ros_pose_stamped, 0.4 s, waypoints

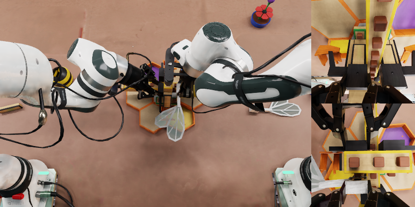R 301 -63 173, 1 19 -98, 100 -5 0, 39. L 305 19 169, -3 -71 -71, 100 -5 0, 38. Camera -89 19 1042, 36 1 -93, 0 -100 -2
right_pose: {position: {x: 0.3006, y: -0.0633, z: 0.1734}, orientation: {x: -0.722, y: -0.685, z: -0.070, w: 0.068}}
right_gripper: {position: 0.0388}
left_pose: {position: {x: 0.3053, y: 0.0185, z: 0.1686}, orientation: {x: 0.671, y: 0.635, z: -0.276, w: 0.264}}
left_gripper: {position: 0.0385}

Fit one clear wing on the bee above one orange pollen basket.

right_pose: {position: {x: 0.3003, y: -0.0597, z: 0.1718}, orientation: {x: -0.722, y: -0.685, z: -0.068, w: 0.069}}
right_gripper: {position: 0.0000}
left_pose: {position: {x: 0.3055, y: 0.0186, z: 0.1686}, orientation: {x: 0.671, y: 0.635, z: -0.277, w: 0.264}}
left_gripper: {position: 0.0003}
